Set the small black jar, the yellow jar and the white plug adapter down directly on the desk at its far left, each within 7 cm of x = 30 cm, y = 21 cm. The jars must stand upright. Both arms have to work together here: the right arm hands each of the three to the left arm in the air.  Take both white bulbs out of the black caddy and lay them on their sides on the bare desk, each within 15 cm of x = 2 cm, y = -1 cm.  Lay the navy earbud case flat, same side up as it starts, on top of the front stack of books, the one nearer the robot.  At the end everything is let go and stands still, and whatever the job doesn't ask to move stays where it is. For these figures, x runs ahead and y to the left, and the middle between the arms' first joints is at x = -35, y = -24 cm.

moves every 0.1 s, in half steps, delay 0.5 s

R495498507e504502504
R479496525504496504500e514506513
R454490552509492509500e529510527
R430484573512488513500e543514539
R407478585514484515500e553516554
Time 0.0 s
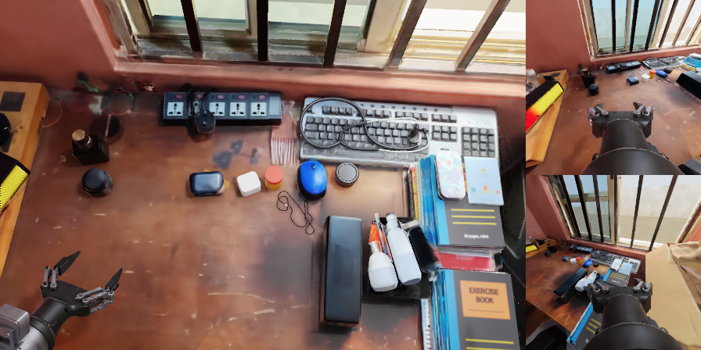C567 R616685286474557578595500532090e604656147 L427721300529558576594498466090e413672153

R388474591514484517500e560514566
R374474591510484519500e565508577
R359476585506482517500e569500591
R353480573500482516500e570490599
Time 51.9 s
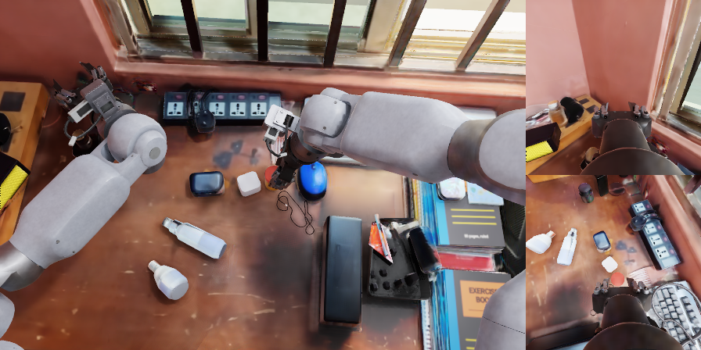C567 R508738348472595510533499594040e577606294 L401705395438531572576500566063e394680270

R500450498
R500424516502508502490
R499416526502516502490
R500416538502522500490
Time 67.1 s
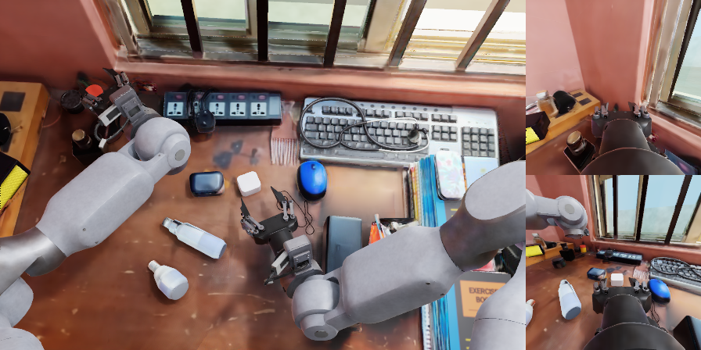C567 R498734338466540585593501537067e588642294 L409715399438531572576500565061e400679277

R492524519
R495516513
R494512515
R490514521e498518496
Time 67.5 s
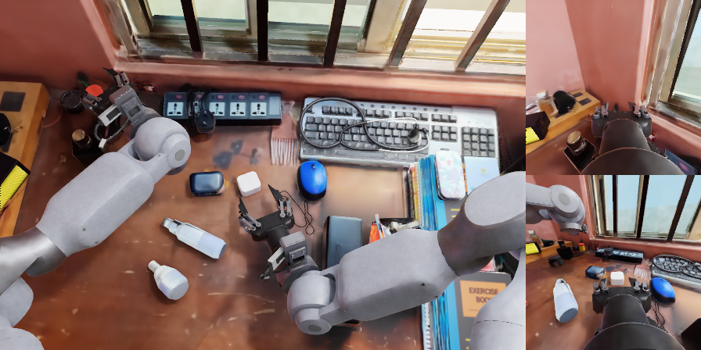C567 R496739341466540585593501537067e589647293 L409715399438531572576500565061e400679277

R494512519e500518496
R501506510500502500466
R500500504500502500466
R500500502500502500476
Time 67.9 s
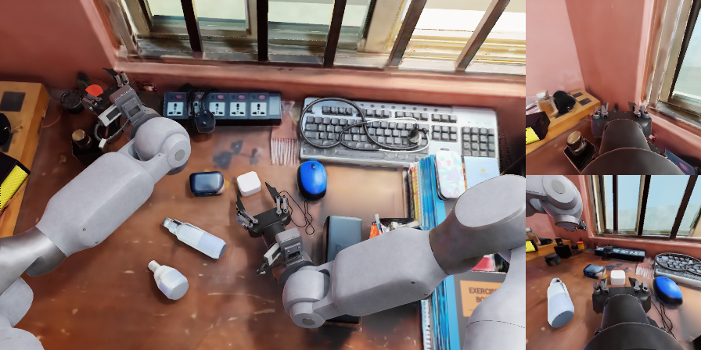C567 R495742343466541585593501537067e587650293 L409715399438531572576500565061e400679277

R500502500500500500488
R500502500500500500488
R500500500500500500488
R500476500
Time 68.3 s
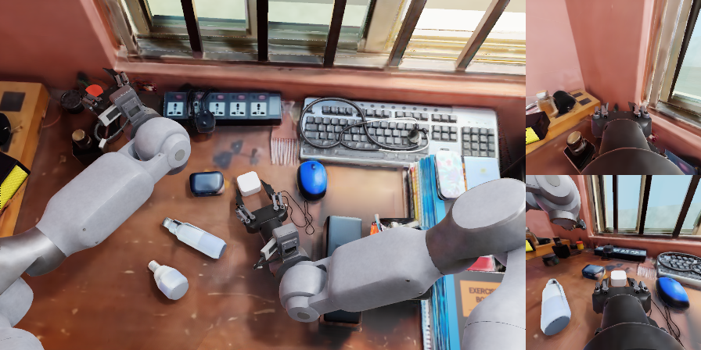C567 R494743346467540585593501536046e587652293 L409715399438531572576500565061e400679277

R500452502500498498490
R495444507505486491490
R491452509509476487490
R495464511510474483490
R495466513512472483490
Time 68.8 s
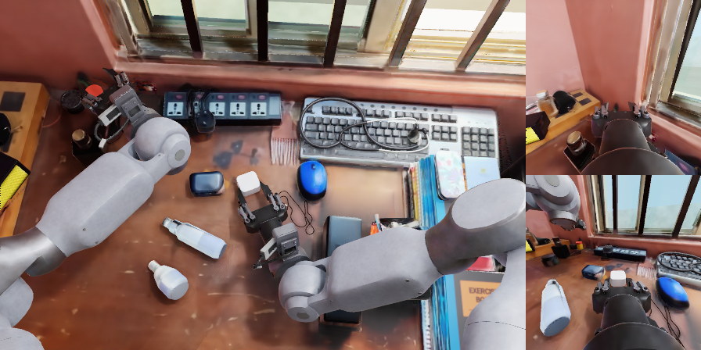C567 R495743346467541585593501536046e588650293 L409715399438531572576500565061e400679277

R495468511512472483490
R497472512512474483490
R495472511512474484490
R498474514514474484490
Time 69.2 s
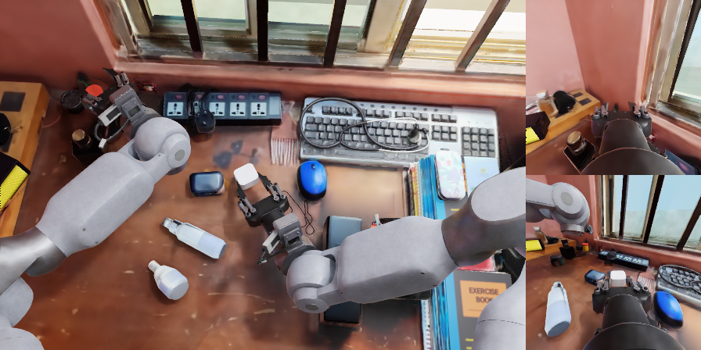C567 R493734348459540582587491548046e590640293 L409715399438531572576500565061e400679277

R500474516517474486490
R498476516517474486490
R500476516517474486490
R498476518517474488490
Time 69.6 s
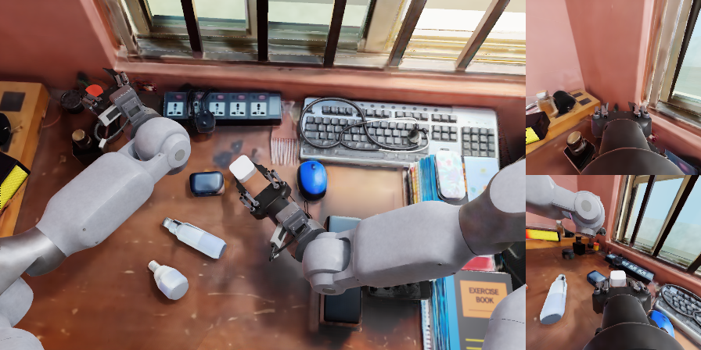C567 R491728349447539575573476564046e591630293 L409715399438531572576500565061e400679277

R498476516519474490490
R498478516519474490490
R498480516519476490490
R498476516519476490490
